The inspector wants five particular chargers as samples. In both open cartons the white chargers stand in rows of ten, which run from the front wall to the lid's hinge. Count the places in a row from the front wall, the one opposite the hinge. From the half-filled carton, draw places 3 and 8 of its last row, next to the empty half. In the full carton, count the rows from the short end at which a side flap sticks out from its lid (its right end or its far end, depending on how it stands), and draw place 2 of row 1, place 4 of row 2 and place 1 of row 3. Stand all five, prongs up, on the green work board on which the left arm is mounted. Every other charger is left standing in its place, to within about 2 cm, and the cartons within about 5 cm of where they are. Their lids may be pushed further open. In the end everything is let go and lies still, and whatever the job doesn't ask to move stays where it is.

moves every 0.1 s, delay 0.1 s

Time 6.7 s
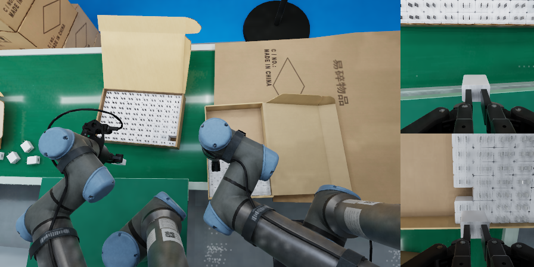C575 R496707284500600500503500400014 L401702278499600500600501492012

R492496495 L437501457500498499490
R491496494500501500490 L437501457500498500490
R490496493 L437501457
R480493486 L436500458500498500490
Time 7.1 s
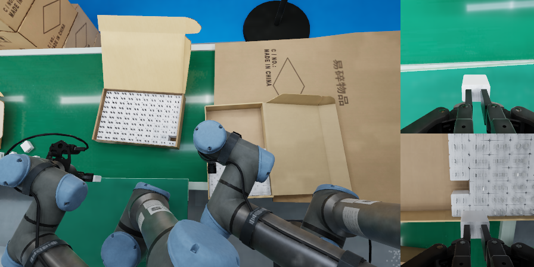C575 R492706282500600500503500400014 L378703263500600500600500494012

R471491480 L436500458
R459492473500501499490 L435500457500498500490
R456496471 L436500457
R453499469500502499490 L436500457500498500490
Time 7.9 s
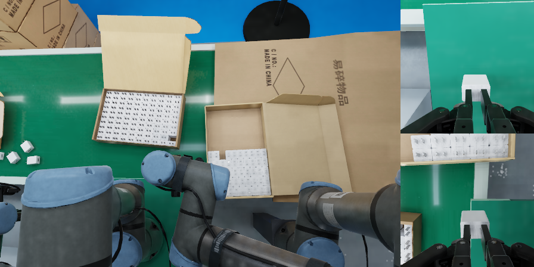C575 R463703263500600500500500400014 L332705233500600500600500497012

R462529475500502500490 L481540486
R476540484 L495534496
R485542491 L498523498
R496534497 L501511500
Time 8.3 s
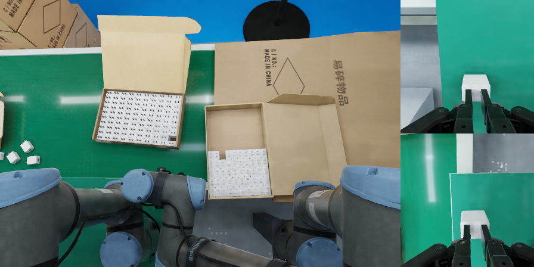C575 R451713255500600500498500400014 L325717228500600500600500498012

R499523498 L501507500
R502512500 L501503500500500500514
R502508500 L501502500500500499510
R502504500500500500514 L501501500500500499510
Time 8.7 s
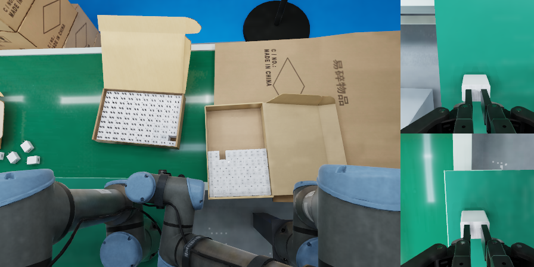C575 R450721255500600500498500400014 L325719228500600500600500498016

R502503500500500500509
R502503500500500499509
hold
hold
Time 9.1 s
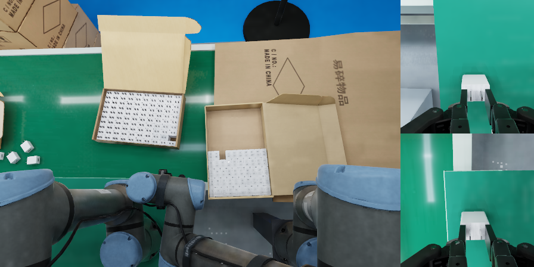C575 R450721255500600500498500400024 L325720228500600500600500498022

hold
hold
R500494500 L500496500
R500489500 L500492500
R504474502 L500487500
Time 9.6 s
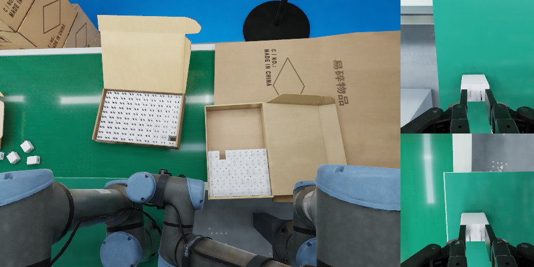C575 R450721255501600500498500400023 L325719228501600500600499498022

R508465504 L500485500
R525469512 L501484501
R539481518 L501484501
R558494526500499500500 L510481508
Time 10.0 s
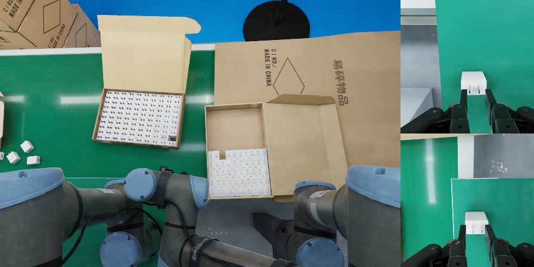C575 R456711257500600500498500400023 L326714228501600500600499498022

R565498528 L517477514
R571502531 L535484529
R570501530500499501500 L548494538
R570501531 L559502547500501500500
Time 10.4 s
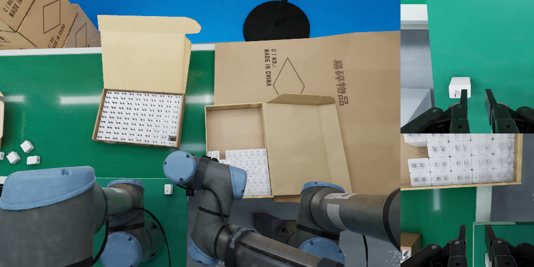C575 R479710267501600500499500400023 L334708235500600500600500498022

R570501530500498500500 L560501548
R570502530 L561502549500502500500
R570502530500498500500 L561502549
R569505530 L561503548
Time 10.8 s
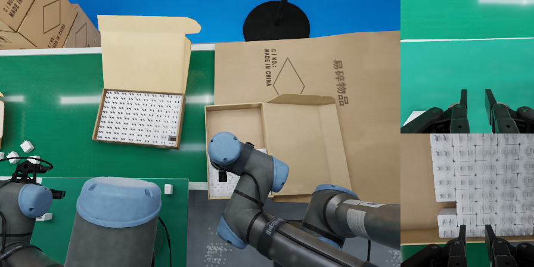C575 R505711278500600500501500400023 L355708253500600500600500497022

R569509529 L561503548500501500500
R556517523 L561503548500502500500
R544523518 L561503549
R522523509 L561502548500502500500
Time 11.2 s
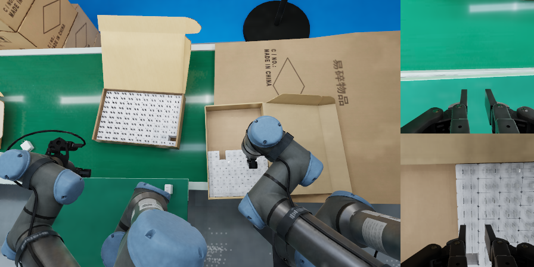C575 R528715288500600500502500400023 L378709270500600500600500495022

R512518505 L561502548
R502509501 L560502549500502500500
R502504500 L560502549500502500500
L559502549
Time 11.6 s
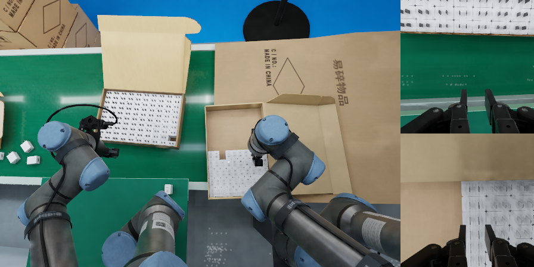C575 R532720289500600500502500400023 L400710288500600500600500493022

L560502549500502501500
L560503549
L560504548
L556515546500501500500
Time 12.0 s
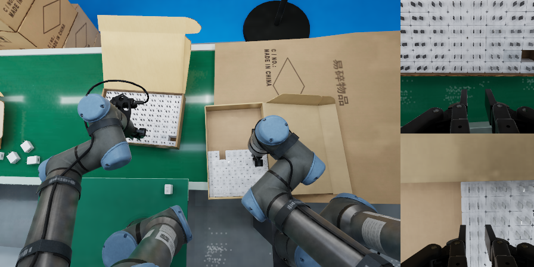C575 R532721289500600500502500400023 L422711306500600499600500491022

L554525544
L538537531
L525542520
L509535507
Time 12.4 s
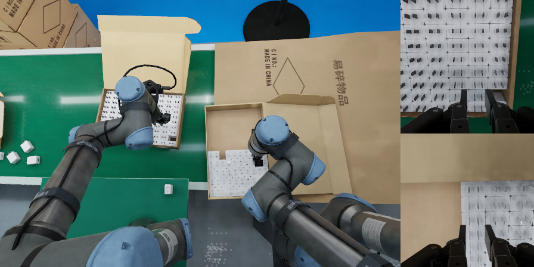C575 R532721289500600500502500400023 L440720320500600500599500490022

L505525503
L501510500
L501505499
hold
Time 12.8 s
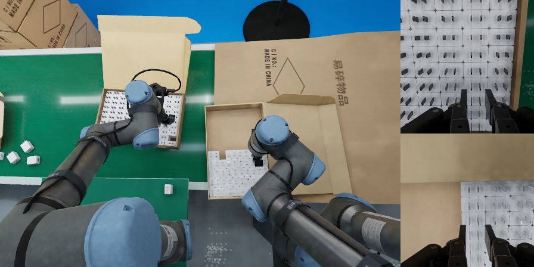C575 R532721289500600500502500400023 L441728321500600499599500490022

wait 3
R500506500 L500505500
R499512500 L500510500
R499519500 L500517500
R499521500 L500520499
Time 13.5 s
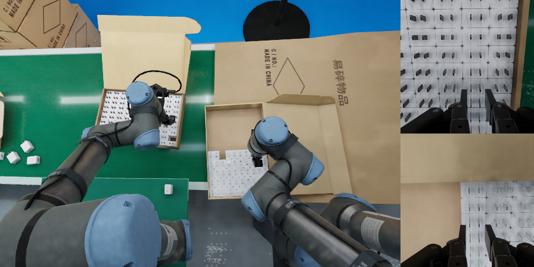C575 R532723289500600500502500400023 L441731321500600500599500490022

R500519500 L500518499
R500515500 L500514499
R500508500 L500508500
R501505500 L500506500
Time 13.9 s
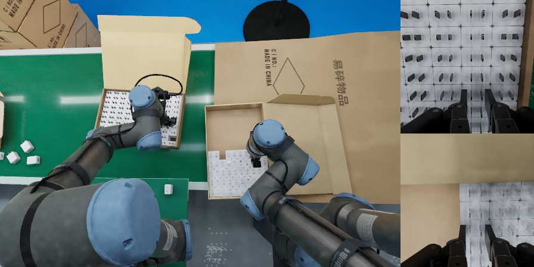C575 R532729289500600500502500400023 L441736321500600500599500490022

R500502500500499500477 L500503500500501500478
R500502500500499500477 L500502500500501500478
R500500500500499500480 L500501499500501500478
R500500500500500500486 L500501499500500500487
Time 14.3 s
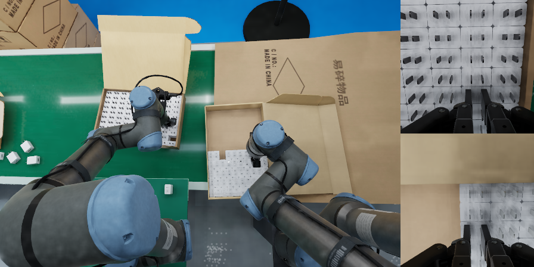C575 R532730289500600500503500400014 L441737321500600500599500489013

R500497500500500500486 L500498499500500500488
R500494500500500500486 L500494499500500500487
R500482500 L500483500
R500473501 L500473501
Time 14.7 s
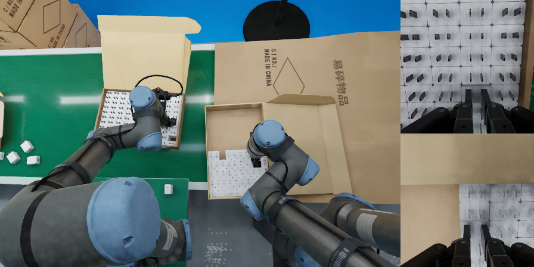C575 R532729289500600500503500400014 L441736321500600500599500489013

R499463501 L500463502
R499461501 L500460502
R499467501 L499467502
R499477501 L499476502
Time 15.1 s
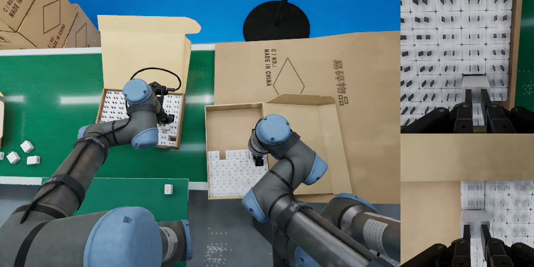C575 R532717289500600500503500400015 L441724321500600500599500489013

R500489501 L499489501
R500495501 L499495501
hold
hold
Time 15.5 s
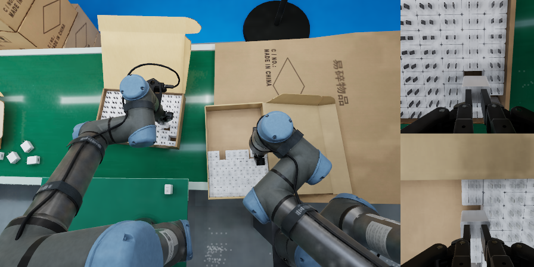C575 R532712289500600500503500400015 L441720321500600500599500489013

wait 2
R496497499 L495494497
R493494497 L491489494
R489492495 L479475484
R488492495 L469466478
R487492494 L454461467500499500490
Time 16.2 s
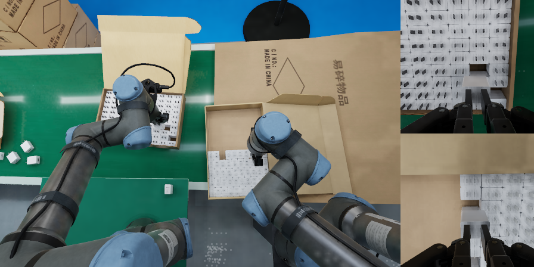C575 R530710288500600500503500400015 L437714318500600500599500489013

R488492494 L446466461
R488492494 L439478455500498500490
R487493494 L437488454
R487493493 L435498452500498499490
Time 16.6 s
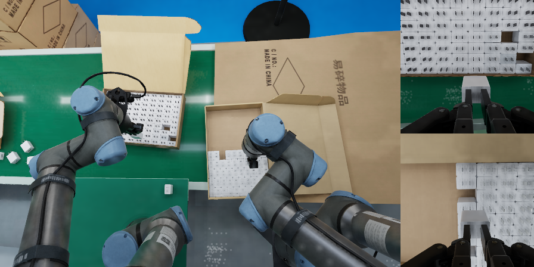C575 R525708286500600500503500400015 L417703304500600500600500490013

R487494493 L435499452
R481492490 L435500452500498500490
R475491488500501500490 L436500453
R462491482 L435500452500498500490
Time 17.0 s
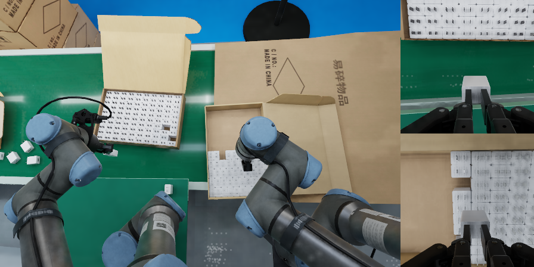C575 R519705283500600500503500400015 L393702287500600500600500492013

R455492478 L435500452500498499490
R449496474500501499490 L435500453500497500490
R450498474 L435501453
R450500475 L434500453500498500490
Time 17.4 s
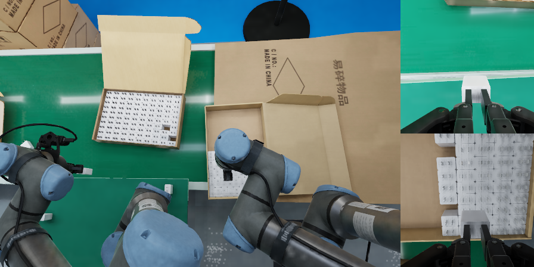C575 R503703275500600500502500400015 L369703269500600500600500495013

R449500475500501500490 L433499452
R448500475 L434499453
R448500474500502500490 L434500453500499500490
R449501474 L440511457
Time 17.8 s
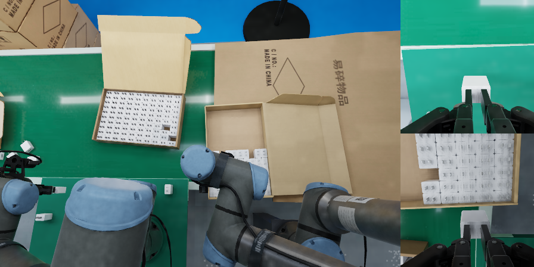C575 R484703266500600500500500400015 L344703252500600500600500496013

R449503475 L445521460500498500490
R453515477 L463535474
R457526479500501500490 L477542484
R472538485 L493536495
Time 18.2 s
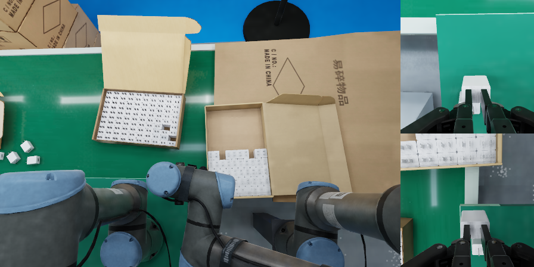C575 R466706258500600500499500400015 L327711240500600500600500498013

R483541491 L497525497
R495533496 L500511500
R499523498 L500508500
R501511499 L500503500500500500514
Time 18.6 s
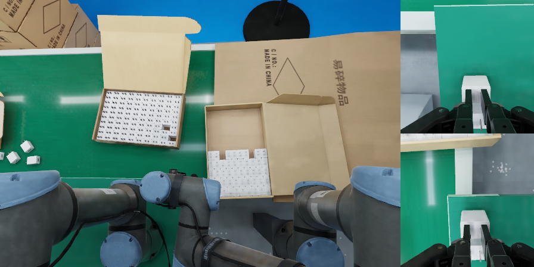C575 R460718255500600500499500400015 L325719239500600500600500498013

R501507500 L500502500500500500510
R500503500500500500517 L500501500500500500510
R501502500500500500517
R501501499500500500517
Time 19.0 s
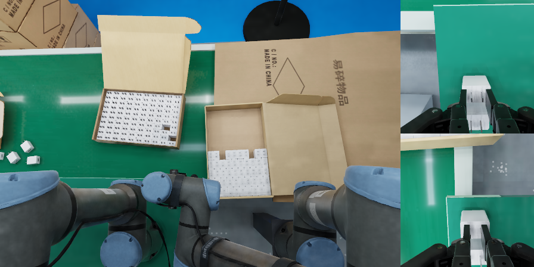C575 R460720255500600500499500400019 L325720239500600500600500498023

R501501499500500500507
hold
hold
hold
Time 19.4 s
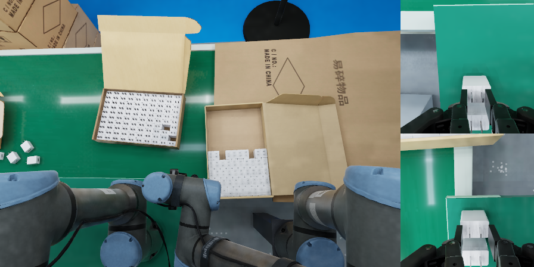C575 R460721255500600500499500400031 L325720239500600500600500498022

hold
R500494500500500500540 L500495500
R500488500500500500540 L500491500
R503471501500500500540 L500486500
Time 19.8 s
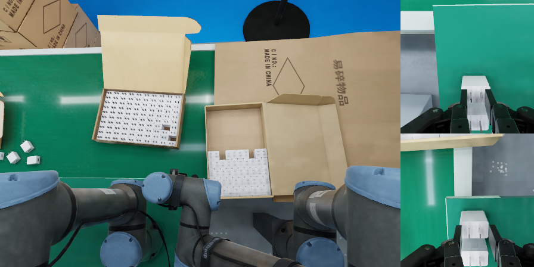C575 R460720254500600500499500400040 L326720239500600500600500498022

R506459503500500500540 L499484500
R524454508500500500529 L500483501
R541459514500500500516 L501483501
R561472519 L511480508
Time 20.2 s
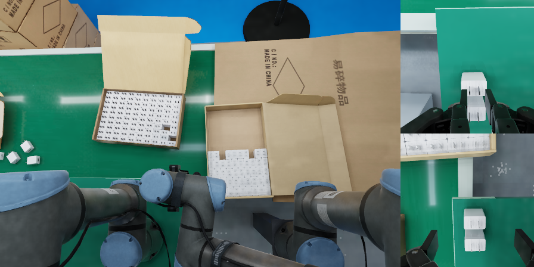C575 R466706256500600500499500400086 L326715239501600500600499498022

R569483522 L521476515
R575491523 L541483528
R574490523 L555494535500501500500
R574490523 L565502542
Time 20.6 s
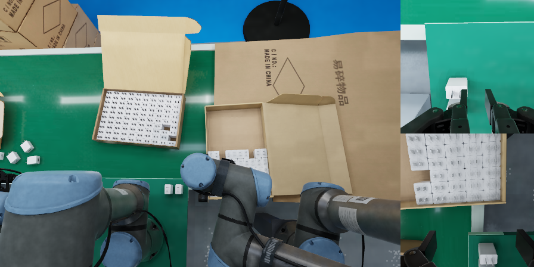C575 R491699264500600500499500400088 L336708245500600500600500498022

R574491523 L565501542500502500500
R575491523 L566502543
R575491522 L566501543500502500500
R568492520 L567502543500502500500
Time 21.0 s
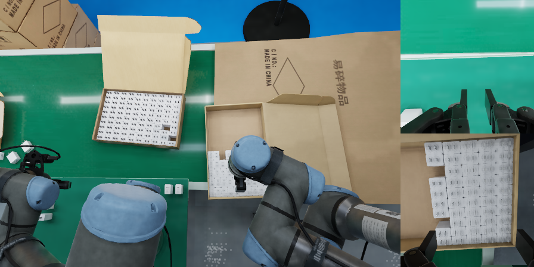C575 R518696272500600500499500400088 L360709260500600500600500496022

R561493518 L567502543500503500500
R541495513 L567502543
R528496509 L567502543500502500500
R511498504 L567502543500502501500
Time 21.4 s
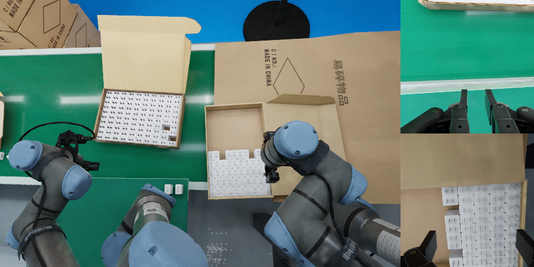C575 R538693277500600500499500400088 L384710276501600500600499494022

R505498502 L566502543
L566502543500502500500
L565502543
L563512542500502500500
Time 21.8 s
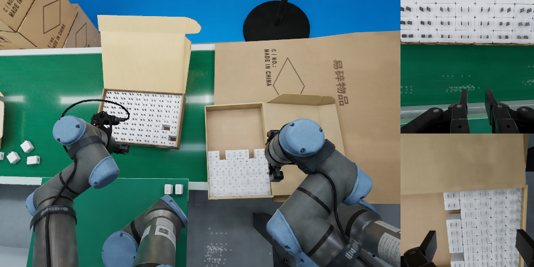C575 R540693278500600500499500400088 L409711291500600500600500491022

L560522541
L544535529
L530541519500501500500
L512534508
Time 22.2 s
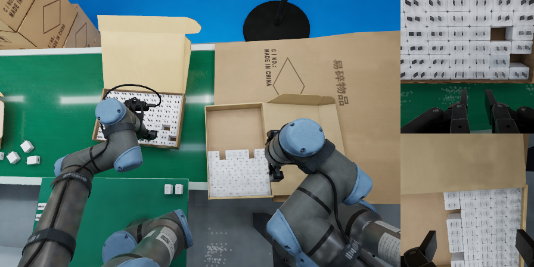C575 R540693278500600500499500400088 L428720304500600500599500490022

L506524503
L501510501
L501505500
hold
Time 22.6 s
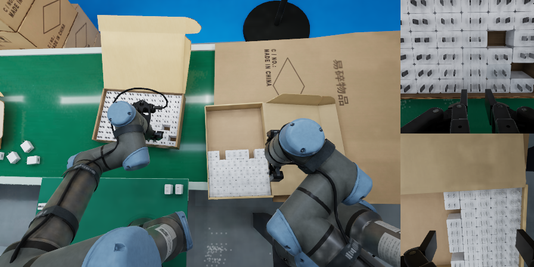C575 R540693278500600500499500400088 L430728305500600499599500489022

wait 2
L500505500
L500511500
L500518499
L500521500
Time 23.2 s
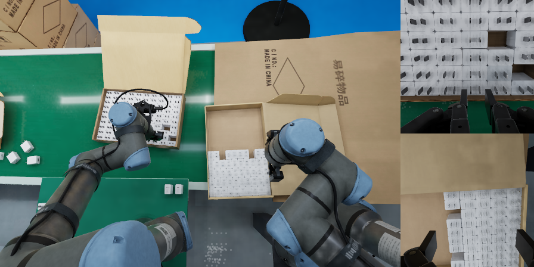C575 R540693278500600500499500400088 L431730306500600500599500489022

L500519500
L500515500
L500508499
L500505499
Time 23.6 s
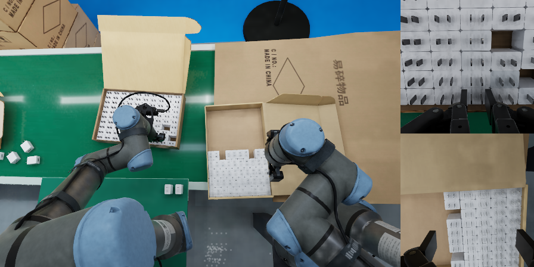C575 R540693278500600500499500400088 L431737306500600500599500489022

L500502500500500500478
L500501500500500500478
L500500500500500500478
L500500500500500500486
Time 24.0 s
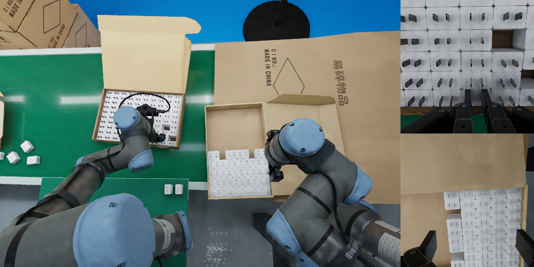C575 R540693278500600500499500400088 L431738306500600500599500489014

L500497500500500500487
L500493500500500500487
L500482500
L499473501
L499464501
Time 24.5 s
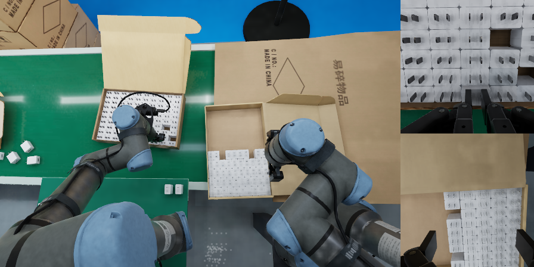C575 R540693278500600500499500400088 L431734305500600499599500489013

L499460502
L499467502
L499476501
L499489500
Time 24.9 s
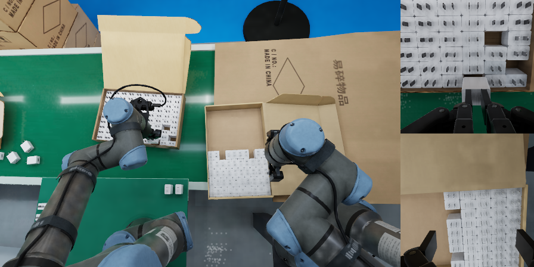C575 R540693278500600500499500400088 L431722305500600499599500489013

L499494501
hold
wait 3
L495495498
L491491495
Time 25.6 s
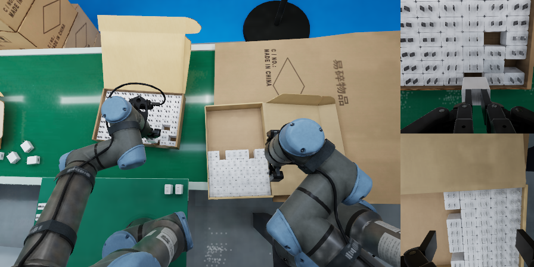C575 R540693278500600500499500400088 L430719306500600500599500489013

L479477489
L470468484
L455462476
L446464471501499500490
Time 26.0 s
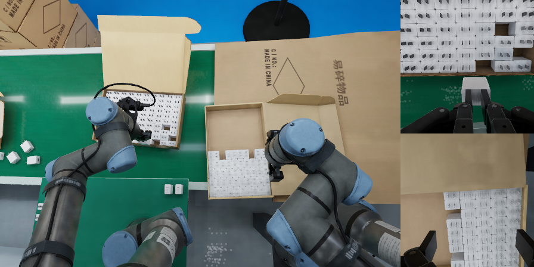C575 R540693278500600500499500400088 L422711301500600499599500489013

L437474466501498500490
L435485465
L433496463500498500490
L434499463
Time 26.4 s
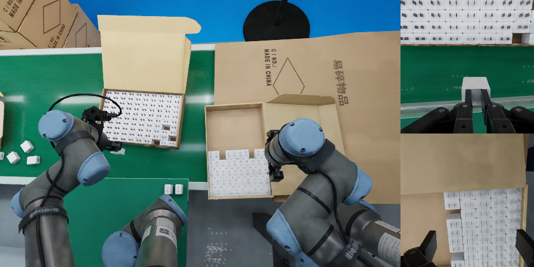C575 R540693278500600500499500400088 L400702289500600500600500491013

L433500462500497500490
L434500463
L433501462500497500490
L433500464
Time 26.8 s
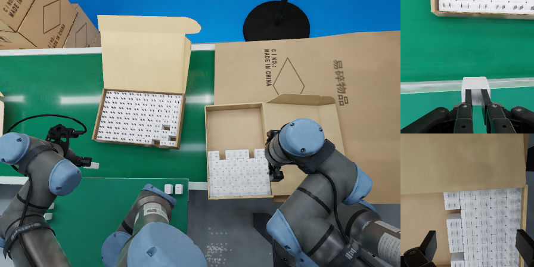C575 R540693278500600500499500400088 L375702276500600500600500494013

L432500463500498500490
L432500464
L432500463500498500490
L432501463
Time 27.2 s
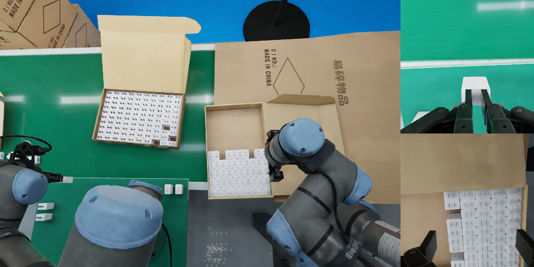C575 R540693278500600500499500400088 L350703262500600500600500496013

L440512467500498500490
L447524471
L466537481
L479541489
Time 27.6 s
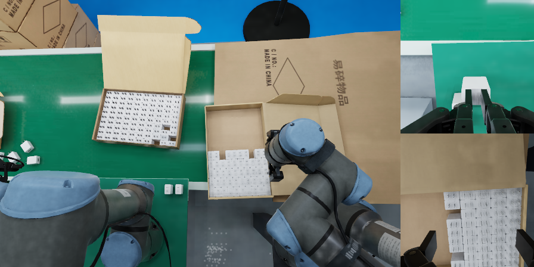C575 R540693278500600500499500400088 L329708251500600500600500498013

L495534497
L499523498
L501510499
L500507500
